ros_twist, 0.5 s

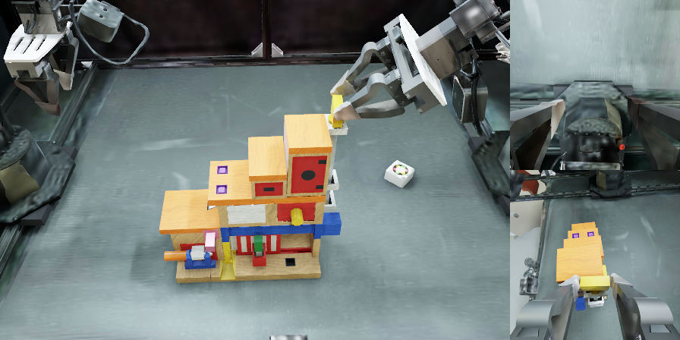R -110 -86 262, 4 73 -68, 100 -8 -3, 33. L -5 317 209, 0 0 -100, -100 0 0, 59. Camera -562 8 586, 72 3 -70, 1 -100 -3

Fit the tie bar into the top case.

right_twist: {linear: {x: -0.004, y: 0.002, z: 0.002}, angular: {x: 0.01, y: -0.01, z: -0.72}}
right_gripper: {position: 0.000}
left_twist: {linear: {x: 0.000, y: 0.000, z: 0.000}, angular: {x: 0.00, y: 0.00, z: 0.00}}
left_gripper: {position: 0.059}
